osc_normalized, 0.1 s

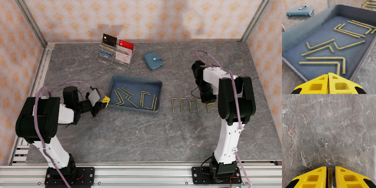R 359 -341 13, -1 -45 -89, -100 0 1, 11. L 336 169 55, 48 -80 -36, -87 -49 -6, 0. Camera -149 9 952, 50 0 -87, -1 -100 0

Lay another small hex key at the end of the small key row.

[-0.026, 0.019, 0.091, 0.015, 0.054, 0.036, 0.55, 0.000, 0.000, 0.000, 0.000, 0.000, 0.000, 1.00]
